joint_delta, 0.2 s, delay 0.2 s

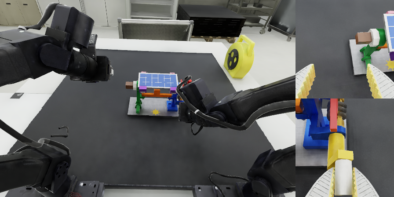R joints 44 77 25 3 30 31, 283 -124 94, 76 0 -65, 0 -100 0, 14. L joints -21 50 46 -36 -10 -15, 274 182 251, 76 -14 -63, -10 -99 10, 49. Camera -155 38 522, 76 -1 -65, 2 -100 4

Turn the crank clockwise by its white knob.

R521531518486508519496 L500500500500500500501
